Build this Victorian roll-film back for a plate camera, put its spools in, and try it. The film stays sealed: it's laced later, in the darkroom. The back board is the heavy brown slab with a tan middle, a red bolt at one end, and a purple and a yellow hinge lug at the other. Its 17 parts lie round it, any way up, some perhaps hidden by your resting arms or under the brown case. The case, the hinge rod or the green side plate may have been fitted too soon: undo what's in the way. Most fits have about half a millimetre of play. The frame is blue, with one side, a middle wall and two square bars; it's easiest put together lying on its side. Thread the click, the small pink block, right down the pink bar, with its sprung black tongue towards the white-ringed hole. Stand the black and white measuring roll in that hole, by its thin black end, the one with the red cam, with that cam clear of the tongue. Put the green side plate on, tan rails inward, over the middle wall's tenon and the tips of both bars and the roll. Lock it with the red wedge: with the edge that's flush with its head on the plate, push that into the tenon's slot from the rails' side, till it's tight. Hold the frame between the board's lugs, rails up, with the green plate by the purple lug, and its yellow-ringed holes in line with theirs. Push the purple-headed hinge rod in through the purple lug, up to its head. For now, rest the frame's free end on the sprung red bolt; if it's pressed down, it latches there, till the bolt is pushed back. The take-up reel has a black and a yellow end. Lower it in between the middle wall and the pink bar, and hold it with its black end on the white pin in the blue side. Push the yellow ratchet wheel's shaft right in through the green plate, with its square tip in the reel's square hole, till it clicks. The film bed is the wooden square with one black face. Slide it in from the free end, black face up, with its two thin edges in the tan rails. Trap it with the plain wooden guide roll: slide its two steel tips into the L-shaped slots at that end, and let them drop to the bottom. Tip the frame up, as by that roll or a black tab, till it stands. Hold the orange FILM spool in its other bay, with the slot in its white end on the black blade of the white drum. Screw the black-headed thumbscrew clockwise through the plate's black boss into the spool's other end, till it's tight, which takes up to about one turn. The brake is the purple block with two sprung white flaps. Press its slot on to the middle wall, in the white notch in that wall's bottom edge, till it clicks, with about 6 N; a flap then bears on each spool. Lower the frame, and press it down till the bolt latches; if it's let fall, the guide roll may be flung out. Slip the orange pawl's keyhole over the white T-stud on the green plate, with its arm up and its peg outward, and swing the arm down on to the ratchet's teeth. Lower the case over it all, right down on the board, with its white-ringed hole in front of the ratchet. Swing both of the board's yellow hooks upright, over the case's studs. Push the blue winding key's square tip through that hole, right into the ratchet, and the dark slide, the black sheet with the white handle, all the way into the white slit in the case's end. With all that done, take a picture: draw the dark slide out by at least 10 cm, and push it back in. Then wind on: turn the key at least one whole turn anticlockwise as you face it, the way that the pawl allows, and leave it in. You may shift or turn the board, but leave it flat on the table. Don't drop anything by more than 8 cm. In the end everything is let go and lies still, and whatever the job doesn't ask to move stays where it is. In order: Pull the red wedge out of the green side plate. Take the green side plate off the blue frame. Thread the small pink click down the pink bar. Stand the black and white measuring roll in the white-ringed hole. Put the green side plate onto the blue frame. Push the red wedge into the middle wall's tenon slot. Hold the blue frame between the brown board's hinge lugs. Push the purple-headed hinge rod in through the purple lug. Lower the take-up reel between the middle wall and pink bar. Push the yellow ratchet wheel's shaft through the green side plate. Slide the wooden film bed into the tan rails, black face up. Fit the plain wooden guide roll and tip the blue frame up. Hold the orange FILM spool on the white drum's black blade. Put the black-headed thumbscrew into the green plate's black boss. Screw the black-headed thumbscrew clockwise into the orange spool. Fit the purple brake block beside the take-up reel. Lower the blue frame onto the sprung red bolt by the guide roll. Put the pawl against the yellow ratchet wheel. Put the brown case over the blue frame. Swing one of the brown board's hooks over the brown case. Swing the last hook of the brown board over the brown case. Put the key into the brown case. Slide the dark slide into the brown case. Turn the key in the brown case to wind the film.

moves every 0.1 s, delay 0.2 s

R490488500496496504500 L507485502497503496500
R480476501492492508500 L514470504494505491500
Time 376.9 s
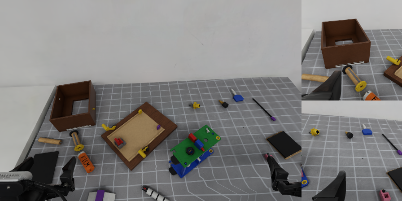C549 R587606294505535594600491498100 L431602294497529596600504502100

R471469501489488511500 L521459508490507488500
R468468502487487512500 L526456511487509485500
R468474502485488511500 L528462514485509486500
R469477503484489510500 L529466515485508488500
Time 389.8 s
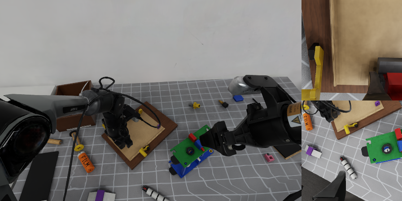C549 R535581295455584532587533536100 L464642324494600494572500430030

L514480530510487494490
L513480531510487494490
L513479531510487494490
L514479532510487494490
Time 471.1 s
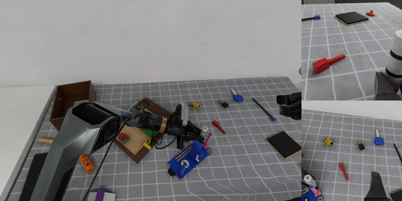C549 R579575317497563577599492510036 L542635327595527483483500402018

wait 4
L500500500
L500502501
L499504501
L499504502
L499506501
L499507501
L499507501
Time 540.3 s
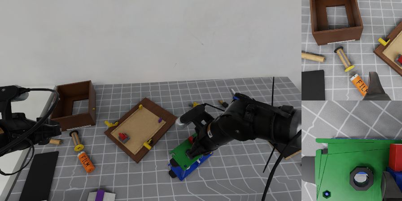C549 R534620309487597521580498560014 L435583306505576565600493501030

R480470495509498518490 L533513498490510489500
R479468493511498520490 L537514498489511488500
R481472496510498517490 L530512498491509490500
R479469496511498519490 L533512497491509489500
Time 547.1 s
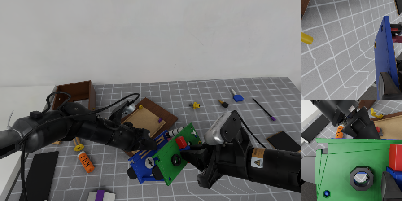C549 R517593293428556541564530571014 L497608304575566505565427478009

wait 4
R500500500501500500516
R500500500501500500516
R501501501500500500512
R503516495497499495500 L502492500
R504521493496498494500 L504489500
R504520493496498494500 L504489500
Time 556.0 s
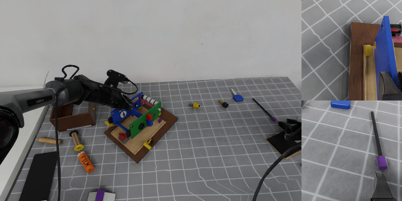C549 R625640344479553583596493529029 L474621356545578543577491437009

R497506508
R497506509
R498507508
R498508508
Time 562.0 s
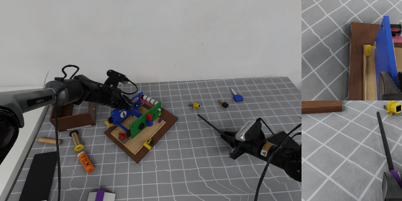C549 R562640331446550568578498563011 L474621356545578543577491437009

R459499488501492501490
R457500487501492501490
R458502488500493501490
R463503490499494501490
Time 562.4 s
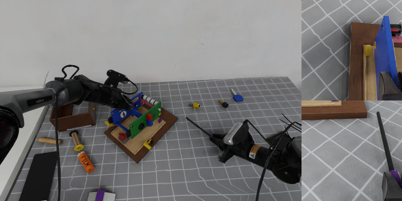C549 R550639329441549564573497569011 L474621356545578543577491437009

R471502492500496501490
R476501497500497502490
R480499502
R482498504500499502490
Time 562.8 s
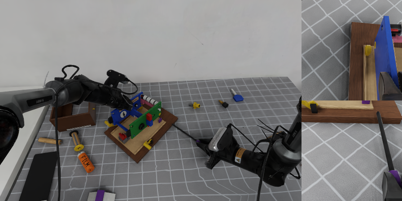C549 R538641325437550559567497574011 L474621356545578543577491437009

R485498504
R489500502
R492501503
R493501504
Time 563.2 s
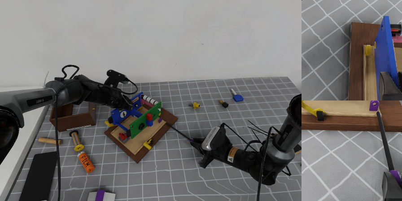C549 R533640326435548559566497575011 L474621356545578543577491437009

R493501505
R492501505
R493501504
R496501503
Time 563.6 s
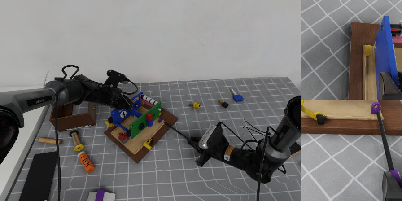C549 R531641327436548559567497575011 L474621356545578543577491437009

R498500501
hold
hold
hold
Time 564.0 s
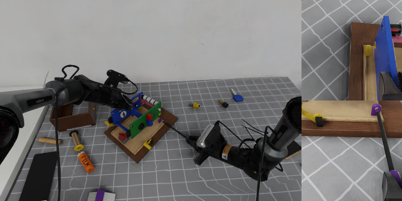C549 R530641328436549559567498575011 L474621356545578543577491437009

R498500500
R498499500
R498499500
R499499500
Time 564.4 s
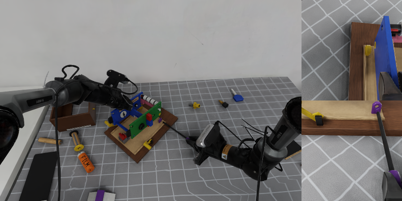C549 R530641328436549559567498574011 L474621356545578543577491437009

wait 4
L500502500
L501503500499501501492
L501504500
L501506500
L501507501
L501508501
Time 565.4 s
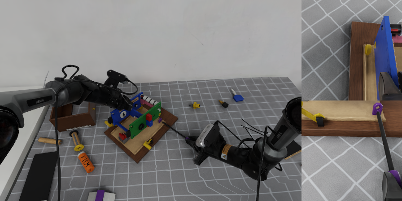C549 R530641328436549558567498575011 L473622356545579543577491436009

L500508501
L500508501
L500509500
L500509500
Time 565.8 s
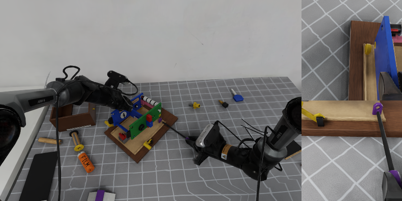C549 R530641328436549558567498575011 L474623356545579542576491436009

L498508501
L497507503
L496505503
L496504504
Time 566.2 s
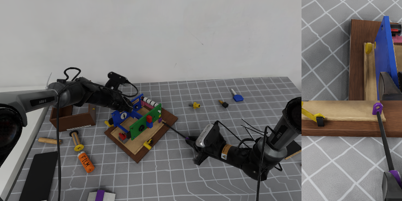C549 R530641328436549558567498575011 L474624356545579542576491436009

L497503503
L498502503
L499502503
L499502503
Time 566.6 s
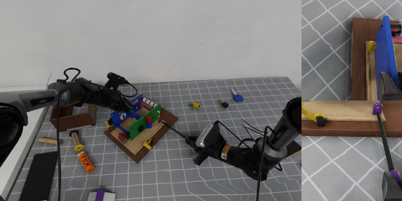C549 R530641328436549558567498575011 L473625356545579542576491436009

L499502503
L499501503
L499500503
L499500502
L501500500503499504492
L503501498507499508492
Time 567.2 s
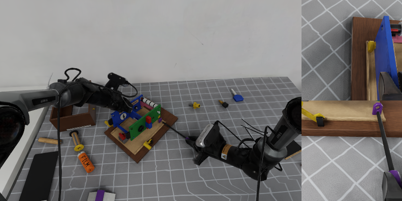C549 R530641328436549558567498575011 L473625357545579541576490436009

L503501499508499508492
L501501499506499506492
L500501499504500503492
L500501499503500502492
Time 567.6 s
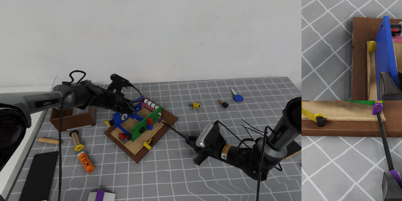C549 R530641328436549558567498575011 L474626356541580545576497436009

L500501499
L499502499
L499503499
L499502499
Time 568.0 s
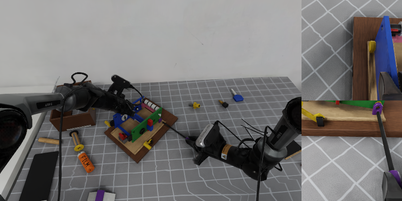C549 R530641328436549558567498575011 L474627356540579546576499435009

L499502499
hold
L499501499
hold
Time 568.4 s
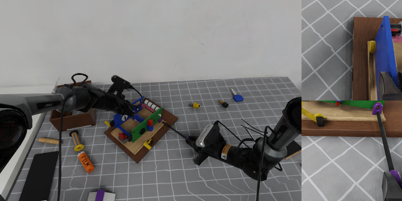C549 R530641328436549559567498575011 L474627356540579547576499435009

hold
hold
hold
hold
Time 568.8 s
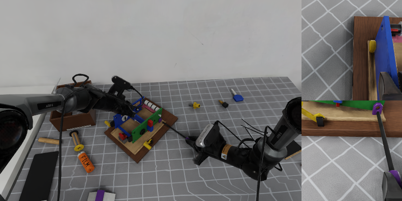C549 R530641328436549559567498575011 L474628356539579547576500435009

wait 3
R500499502500499501490
R500498503
R500499503
hold
